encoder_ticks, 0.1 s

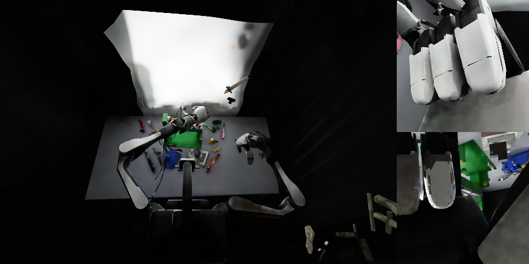R joints 2 -25 56 11 -54 -89, 327 -333 166, -53 28 -80, -84 -31 45, 96, tips 33 137 69, 38 12 79, 26 76 4, 40 74 -8, 53 73 -26. L joints 4 -91 81 21 13 95, 577 -33 215, 19 1 -98, 46 -89 8, 29, tips 36 -100 71, 36 -45 73, 20 -73 12, 33 -72 -2, 47 -71 -16. Camera -172 -18 1301, 51 -3 -86, -1 -100 2
2073,1758,2685,2168,1437,1033,96,33,137,69,38,12,79,26,76,4,40,74,-8,53,73,-26,2091,1009,2971,2291,2192,3128,29,36,-100,71,36,-45,73,20,-73,12,33,-72,-2,47,-71,-16

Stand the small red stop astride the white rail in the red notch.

2073,1758,2685,2168,1437,1033,96,33,137,69,38,12,79,26,76,4,40,74,-8,53,73,-26,2096,996,2958,2299,2206,3129,26,36,-101,71,36,-45,73,20,-73,12,33,-72,-2,47,-71,-16
